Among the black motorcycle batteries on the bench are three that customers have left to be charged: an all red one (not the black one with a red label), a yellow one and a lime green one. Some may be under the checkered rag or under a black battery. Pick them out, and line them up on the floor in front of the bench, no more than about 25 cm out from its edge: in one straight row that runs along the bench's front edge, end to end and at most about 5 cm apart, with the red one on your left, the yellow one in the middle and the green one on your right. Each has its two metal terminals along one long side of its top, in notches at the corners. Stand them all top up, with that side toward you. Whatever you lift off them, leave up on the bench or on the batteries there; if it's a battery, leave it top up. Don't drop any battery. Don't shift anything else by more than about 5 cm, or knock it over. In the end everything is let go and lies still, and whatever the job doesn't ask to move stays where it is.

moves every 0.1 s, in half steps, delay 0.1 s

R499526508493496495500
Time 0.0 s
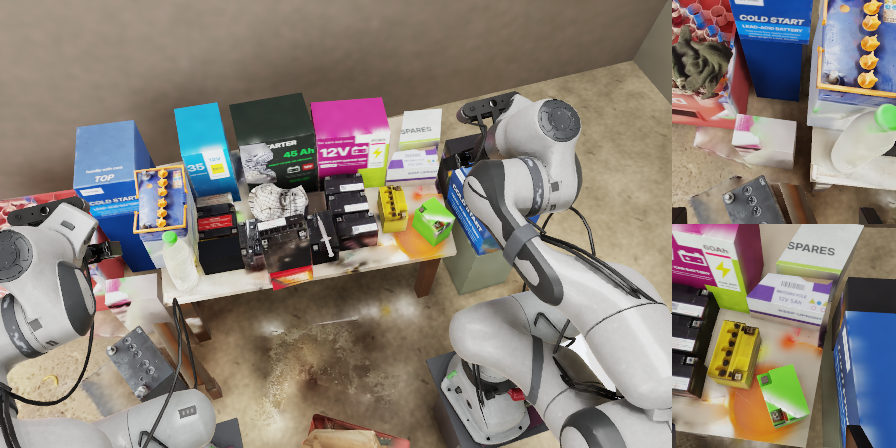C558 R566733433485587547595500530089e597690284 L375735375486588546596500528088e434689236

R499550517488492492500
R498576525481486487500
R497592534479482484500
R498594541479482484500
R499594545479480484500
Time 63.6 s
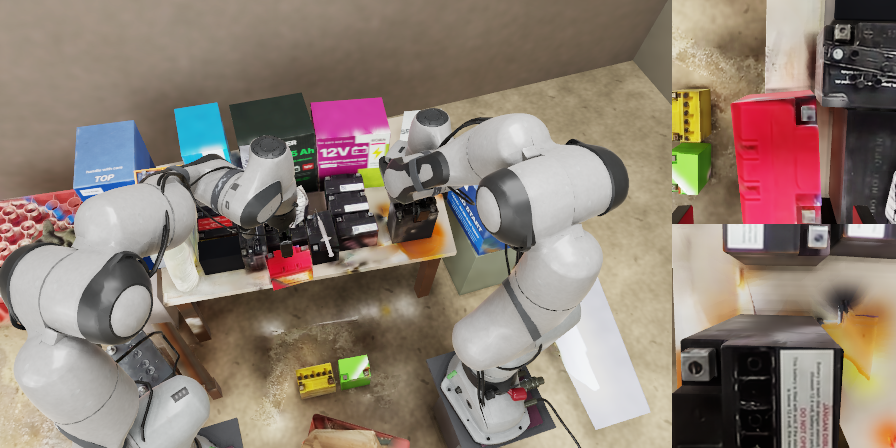C558 R547806449500600499480501598068e575664364 L464791416500600499478501598084e408669328

hold
hold
hold
hold
hold
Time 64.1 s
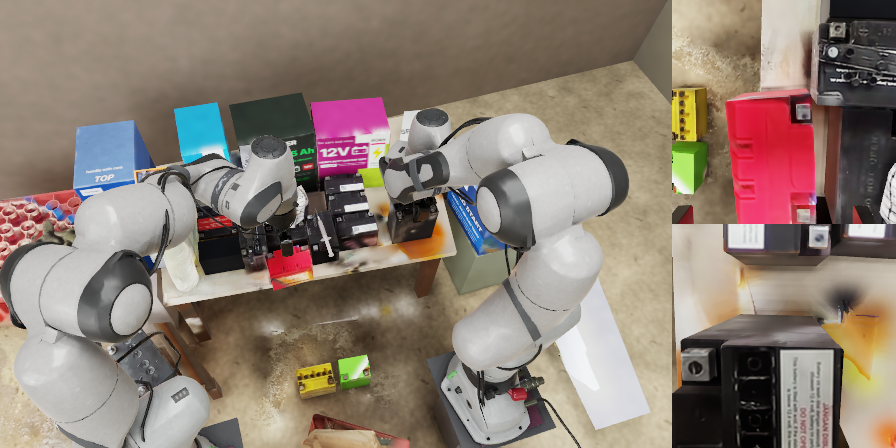C558 R548806449500600499480501598068e575664363 L464792417500600500478500597084e408669328

hold
R502504499
R502508499
R502508499500500500521
R502508499500500500521
R502508499500500500521
R503514495499500498514
R507532486495500497505
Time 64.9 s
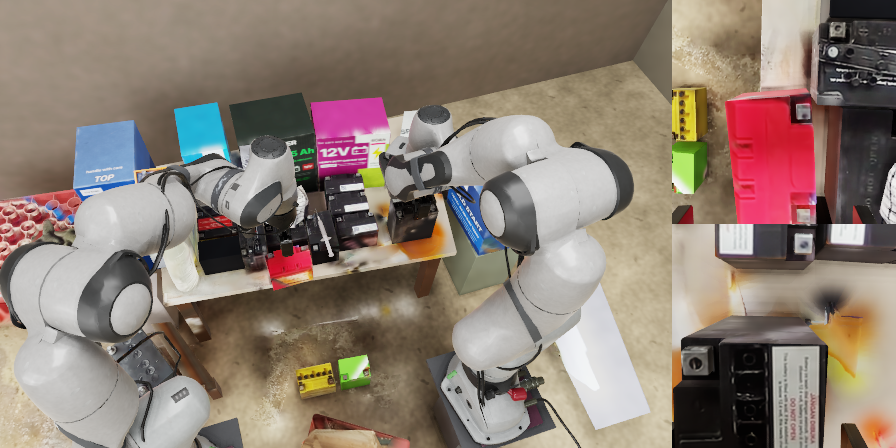C558 R547803451499600502480498598087e575664362 L464792417500600500478500597084e408669328

R508542485493500495500
R507538489493500495500
R504528499
R501516507
R498506513
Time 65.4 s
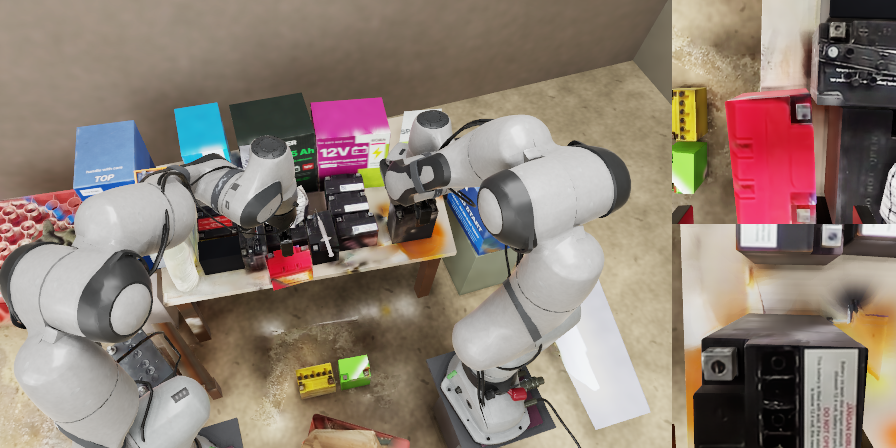C558 R548807447501600498480502598089e575664363 L464792417500600500478500597084e408669328

R496498517
R496496514
R496468508 L500522497500498500500
R498444504 L502546493500496500500
R499416498 L504570489500494500500
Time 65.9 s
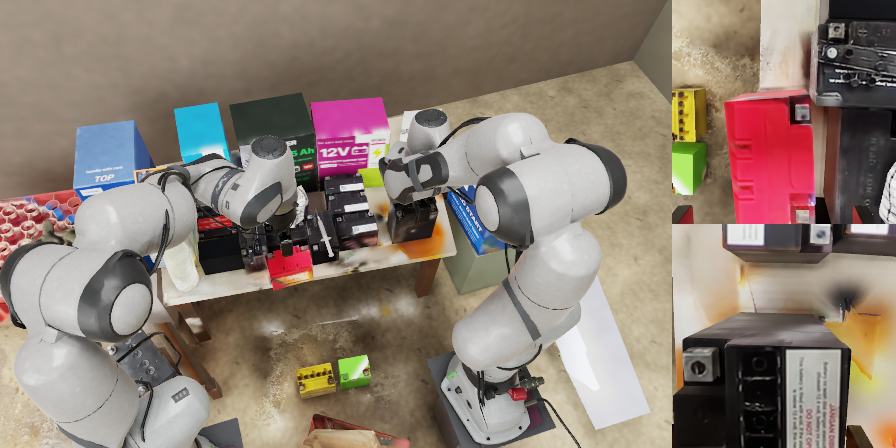C558 R548807450501600499480501598089e575664364 L464792417499600500477500597084e408670329

R501396489 L506588485499492498500
R504384483 L507594484497492497500
R503382479 L507582486497494497500
R505382478 L505570490
R503388476 L503556495
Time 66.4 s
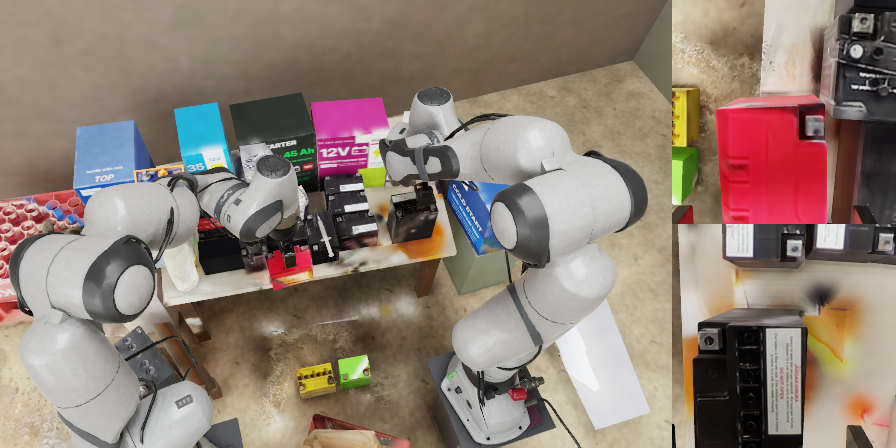C558 R547790452501600501480499598089e579662355 L464806416499600500474500597084e407674336

R503396476 L502556496e512516527
R503404476 L502558496e518516527
R502432477 L502558496
R502460477 L502554493
R502482477 L500546494
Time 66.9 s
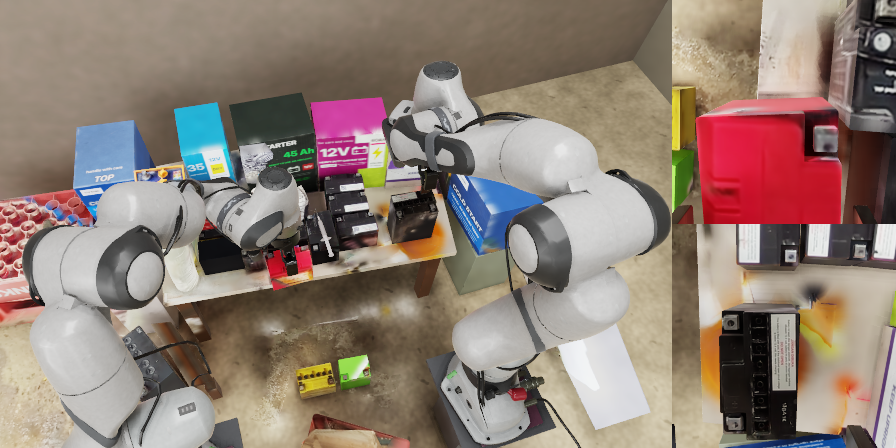C558 R548773452501600502480499598089e583661346 L465817415499600500474500596084e408678342

R501492476 L499538496
R499494477 L499524498e515506508
R499494477 L499514498e515500503
R499492483 L500506500500498500460
R500492487 L502500499500498500460
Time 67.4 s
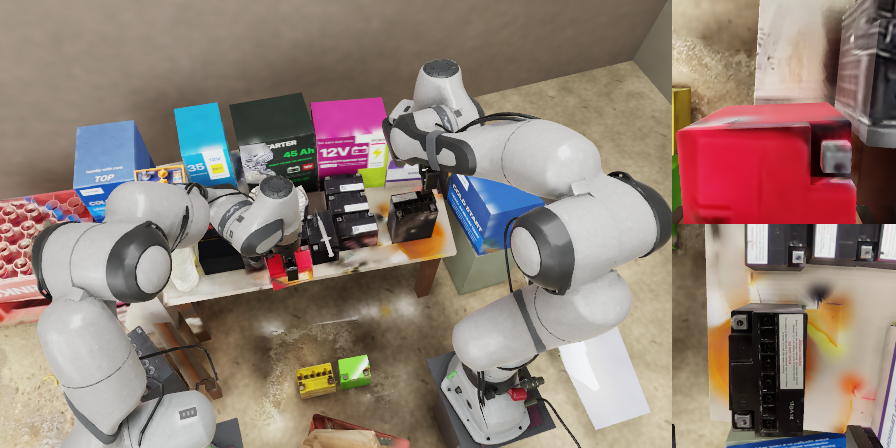C558 R548773450501600500480501598089e583661345 L464822415499600500474500597082e409680345

R502494493 L500496497499498498460
R500498497 L499498496499498498460
L500498494499498498460
L500498494499498498460
R499504498 L500498494
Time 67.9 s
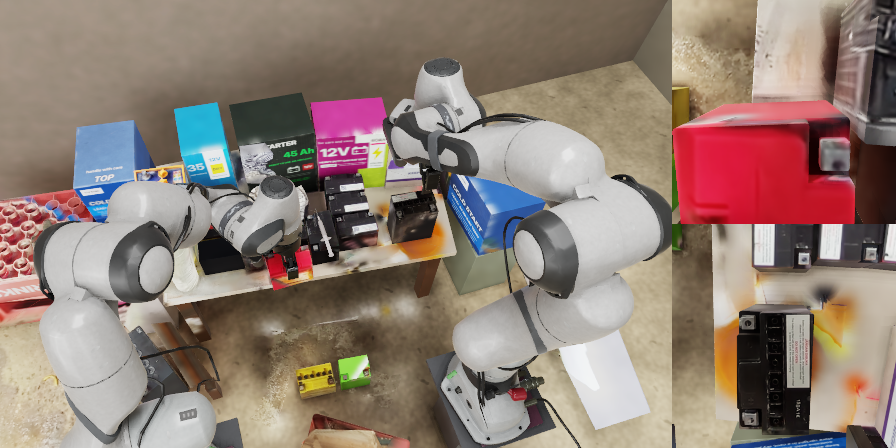C558 R548772449501600499480501598089e584662344 L465822416500600500473500596071e410680345

L499498496
L499498496
L499498496
L499478496
L499456496
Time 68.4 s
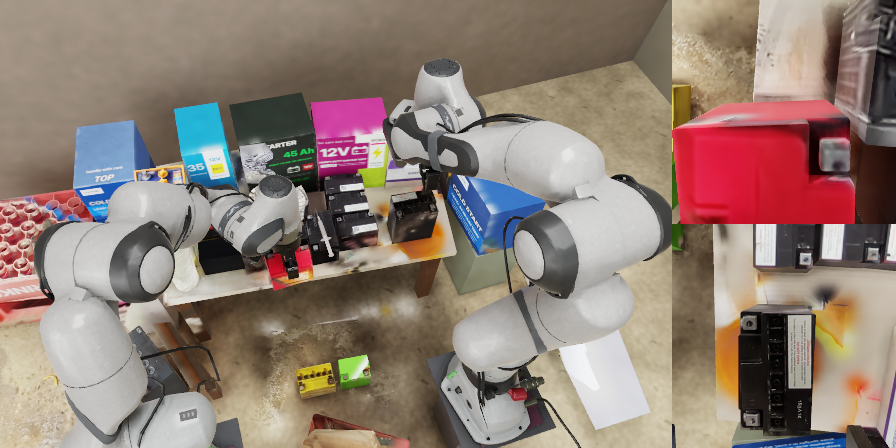C558 R548772449501600499480501598089e584662344 L465822415500600500472500596071e410679345

L500430482
L501406473
L493408482505504506490e524442414
L487404482509506508490e534438404
L488410479511506509490
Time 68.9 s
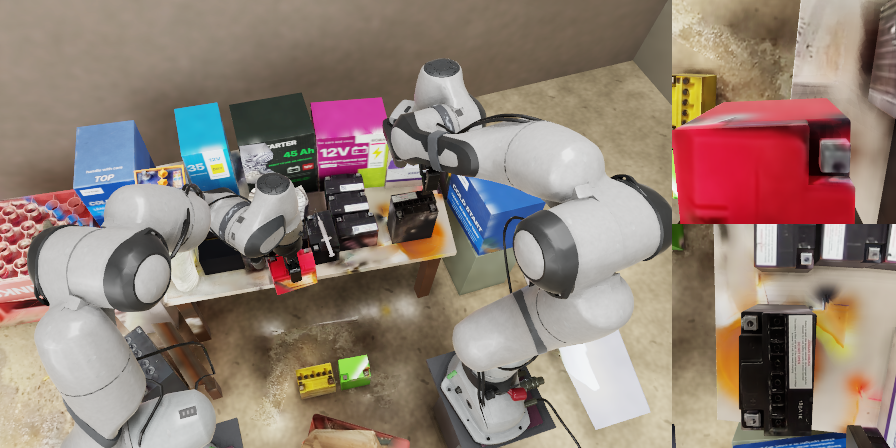C558 R548772449501600499480501598089e584662344 L467816410504600496471505596071e410676340

L488414476509504511490
L486424480509504511490
L481430487508504509490
L479436497508504509490
L479440502508504509490
